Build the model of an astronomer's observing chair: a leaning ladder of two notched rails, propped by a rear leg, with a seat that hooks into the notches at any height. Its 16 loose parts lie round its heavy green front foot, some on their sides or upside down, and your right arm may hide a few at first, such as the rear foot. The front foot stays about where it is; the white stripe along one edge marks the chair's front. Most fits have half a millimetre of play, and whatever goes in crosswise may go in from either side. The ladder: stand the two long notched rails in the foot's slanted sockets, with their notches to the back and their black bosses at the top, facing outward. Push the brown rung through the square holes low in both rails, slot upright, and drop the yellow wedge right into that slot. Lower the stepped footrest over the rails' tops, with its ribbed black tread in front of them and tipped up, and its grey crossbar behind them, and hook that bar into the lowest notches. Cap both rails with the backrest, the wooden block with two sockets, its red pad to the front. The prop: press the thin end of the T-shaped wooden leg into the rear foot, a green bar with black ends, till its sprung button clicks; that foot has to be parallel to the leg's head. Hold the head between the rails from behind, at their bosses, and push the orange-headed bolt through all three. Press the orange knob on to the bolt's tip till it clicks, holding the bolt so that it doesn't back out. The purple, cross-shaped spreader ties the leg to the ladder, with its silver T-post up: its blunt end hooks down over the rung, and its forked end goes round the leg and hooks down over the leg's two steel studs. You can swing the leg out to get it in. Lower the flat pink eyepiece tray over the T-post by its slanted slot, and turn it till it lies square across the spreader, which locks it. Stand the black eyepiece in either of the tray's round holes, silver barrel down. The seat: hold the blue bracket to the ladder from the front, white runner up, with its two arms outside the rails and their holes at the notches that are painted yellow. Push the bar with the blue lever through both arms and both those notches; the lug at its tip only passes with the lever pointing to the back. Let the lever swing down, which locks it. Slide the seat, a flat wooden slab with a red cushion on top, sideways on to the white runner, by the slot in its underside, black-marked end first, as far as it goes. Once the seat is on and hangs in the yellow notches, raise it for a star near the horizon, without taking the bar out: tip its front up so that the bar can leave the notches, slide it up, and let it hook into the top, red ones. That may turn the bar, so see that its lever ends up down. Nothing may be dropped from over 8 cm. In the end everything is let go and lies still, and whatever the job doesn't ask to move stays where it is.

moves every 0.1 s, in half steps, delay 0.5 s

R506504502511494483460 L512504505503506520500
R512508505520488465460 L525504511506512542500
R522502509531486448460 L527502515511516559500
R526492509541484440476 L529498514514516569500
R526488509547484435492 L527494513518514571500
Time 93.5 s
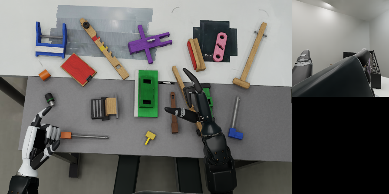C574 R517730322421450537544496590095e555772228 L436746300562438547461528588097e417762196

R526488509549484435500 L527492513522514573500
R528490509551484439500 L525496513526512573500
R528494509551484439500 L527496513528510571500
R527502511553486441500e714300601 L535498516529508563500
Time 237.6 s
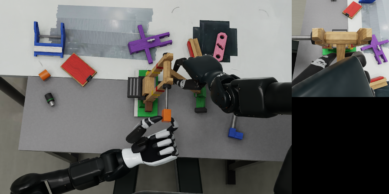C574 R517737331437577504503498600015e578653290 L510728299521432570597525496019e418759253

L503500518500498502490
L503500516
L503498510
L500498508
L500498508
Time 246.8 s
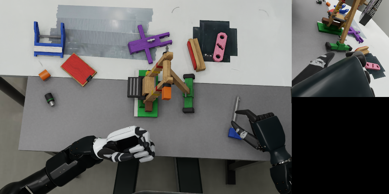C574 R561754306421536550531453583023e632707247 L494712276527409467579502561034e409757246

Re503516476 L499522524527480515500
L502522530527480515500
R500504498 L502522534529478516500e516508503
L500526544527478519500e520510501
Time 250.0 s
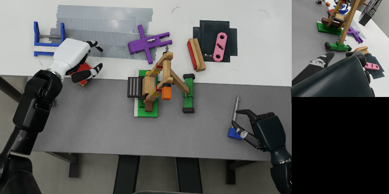C574 R561754306421536550531453583023e633715236 L461762355578560514502474597034e409745267

L442514505488476529500e519502513
L468506502493486516500e520510507
hold
L508502498
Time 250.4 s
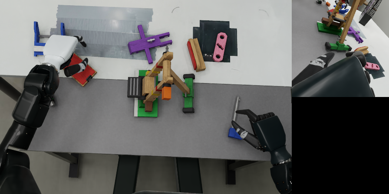C574 R561754306421536550531453583023e633715236 L448767360561576522490480597034e408742270

hold
hold
hold
L478504497493490510500
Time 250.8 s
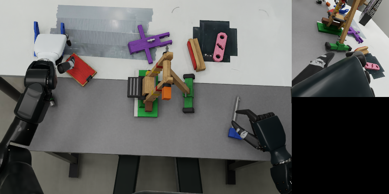C574 R561754306421536550531453583023e633715236 L438769362545586524480483597034e409741272

L456510496487480523500
L452504497485480527500
L458500494485480523500
L463498490485478523500e541510518
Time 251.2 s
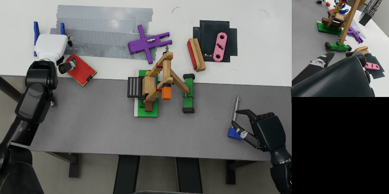C574 R561754306421536550531453583023e633715236 L439769362545586524480484597034e410741272

L467500484483478523500e543508518
L477502481481480521500
L477502479481480523500
L467502486487484523500
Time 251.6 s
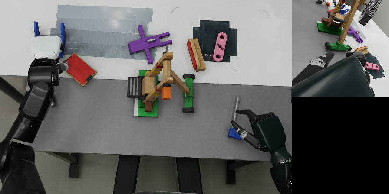C574 R561754306421536550531453583023e633715236 L430771360529594519470489595034e412740274

L486504497495494510500
L494502500
hold
hold
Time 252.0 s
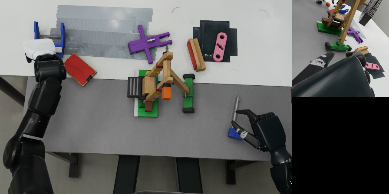C574 R561754306421536550531453583023e633715236 L422772356509599510456495590034e418741277

hold
hold
R502500500 L485498481510496507500
L489494479506494508500
